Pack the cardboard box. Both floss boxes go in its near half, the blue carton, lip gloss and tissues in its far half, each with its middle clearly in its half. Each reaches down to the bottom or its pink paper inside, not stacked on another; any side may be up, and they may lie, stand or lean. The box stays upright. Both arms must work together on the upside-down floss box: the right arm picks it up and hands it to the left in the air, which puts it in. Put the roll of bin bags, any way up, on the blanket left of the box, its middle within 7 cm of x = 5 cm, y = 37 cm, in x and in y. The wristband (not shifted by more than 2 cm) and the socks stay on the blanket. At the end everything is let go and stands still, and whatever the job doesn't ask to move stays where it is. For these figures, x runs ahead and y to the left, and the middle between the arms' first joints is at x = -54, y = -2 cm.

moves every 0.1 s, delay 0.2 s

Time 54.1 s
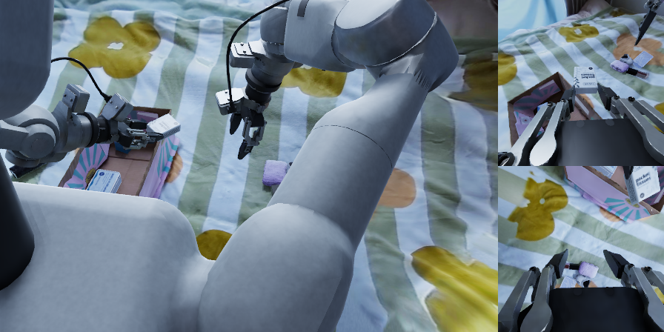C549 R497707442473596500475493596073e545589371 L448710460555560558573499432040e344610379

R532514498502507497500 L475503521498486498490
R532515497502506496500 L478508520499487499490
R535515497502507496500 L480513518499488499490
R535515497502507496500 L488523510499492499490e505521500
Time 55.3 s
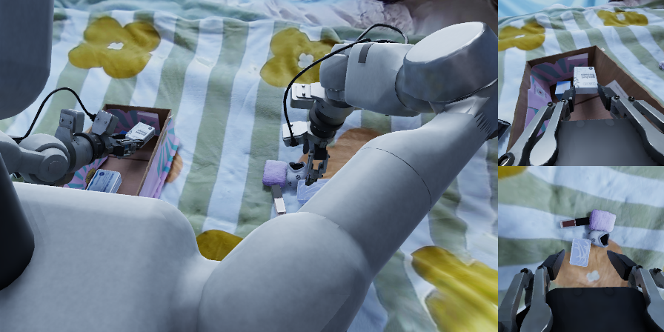C549 R533722440489598514498486599081e561595360 L434732472538560570590494456040e349626380

R515506500501503498500 L502511498e502511497
R513505500501502498500 L503509499e502510497
R512504499 L503508499
R511504499501502499500 L503507500
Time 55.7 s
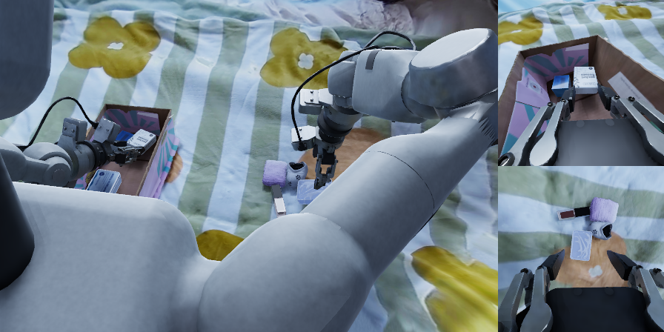C549 R538724440492598515502485599081e562596358 L433738471538561570590495456040e351630380

R512504500501502498500 L503506499
R510504499 L502505499
R506502500 L503503499500500500523
R504501500 L503502499500500500523
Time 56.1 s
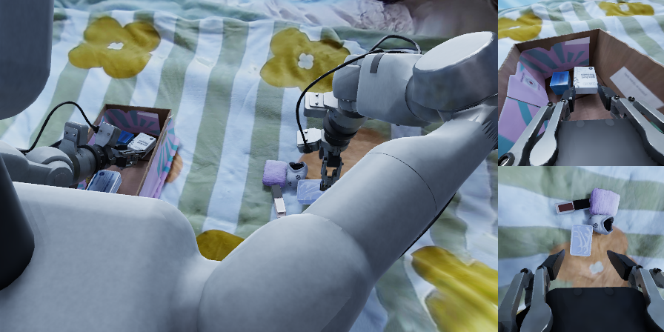C549 R541726439494598516503484599081e563596358 L433740471538561570590495456040e352632380

R504501501 L503501499500501500518
R504501500 L502501499500501500505
R504501500 L503500499
R502500500 L503500499
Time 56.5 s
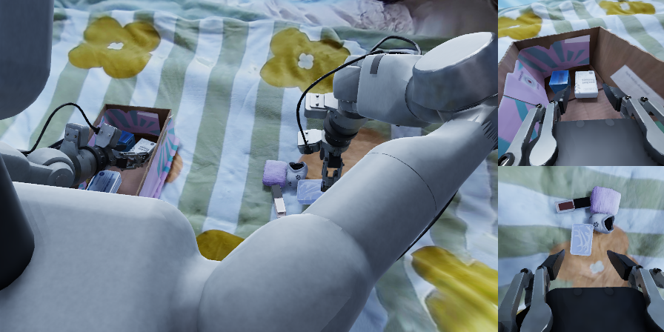C549 R541726439494598516503484599081e563596358 L433741471537561570590495456062e352632380

L503500499
hold
hold
hold
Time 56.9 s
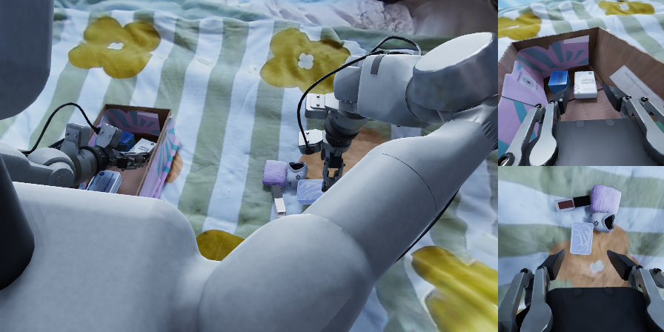C549 R542726439494598516503484599081e563596358 L434741471538561570590495456062e352632380

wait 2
R499508498501503498500
R499516496501506495500
R495526494500505496500 L498489494499501500500
R494530497500502498500 L496477488498502500500
R497525499 L499466488494506500500
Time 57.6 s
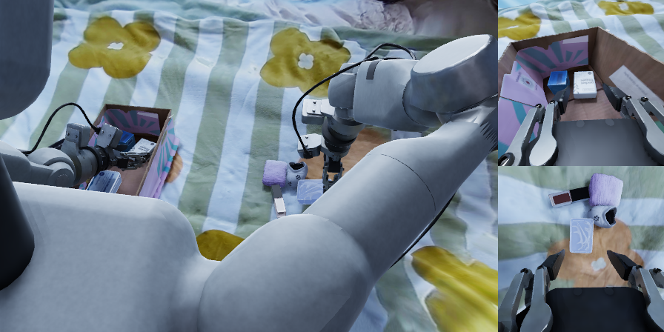C549 R543730439500598518508482598081e563598358 L434741470538561569589495455062e352631379

R500517502 L506463488491510500500
R499508504 L506469495494508499500
R498507503 L508474496493509499491e491484496
R498508502 L511477492489512500491e494484499
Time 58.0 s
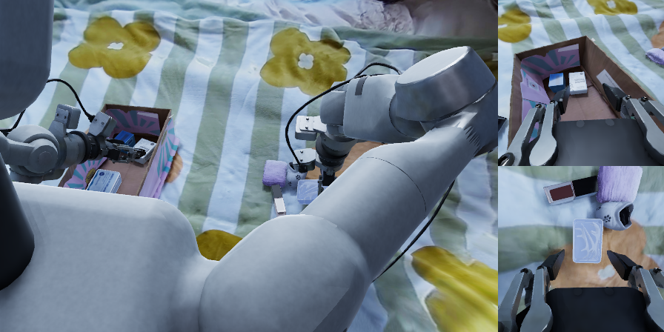C549 R543739438502598518509482598081e560603361 L434730465544568559585491448062e345622378

R497507501500500500466 L513469497489513500494
R497503501500500500466 L513468498489513500500
R497502501499500500475 L513471497489513500500
R498500501500500500492 L513472497489512500500
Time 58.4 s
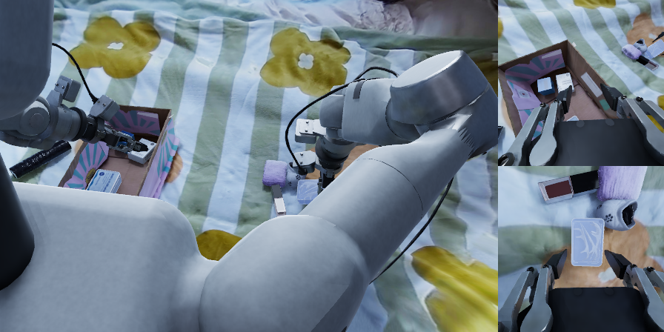C549 R543741439502598518509482598055e559605362 L440720458554577534572479434054e344614379

R498499501500500501487e502503498 L512474496489513501500
R498499500500500501487 L512473496489513501500
R498491500500500501488 L513471496489513501500
R498482499 L514470495489513501500
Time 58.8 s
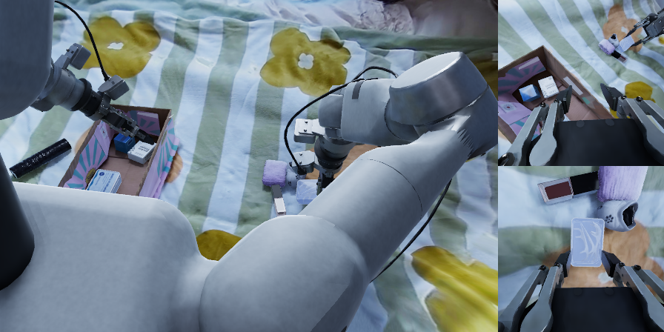C549 R542741439502598518509482598053e560604361 L447710453558581507557466425054e351607384

R497471500 L518466489493509500500e524469513
R496465499 L522464484496505500500e514465505
R496468499 L518470480498503501500
R496474499 L518476481
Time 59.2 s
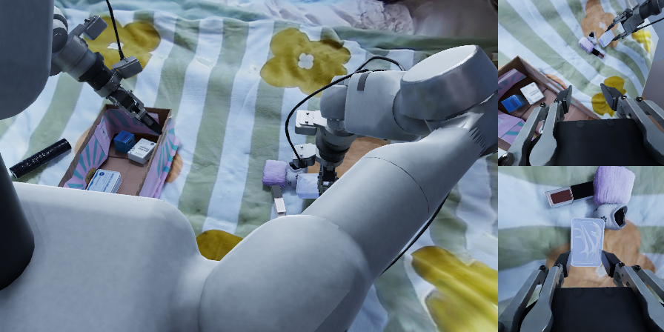C549 R542733439502598518510482598053e562601359 L453699449558581490548457423054e359599389

R497487499 L509487489
R498496500e503502497 L504493496e502489500
Re502504498 L500498501e503492501
R498500499
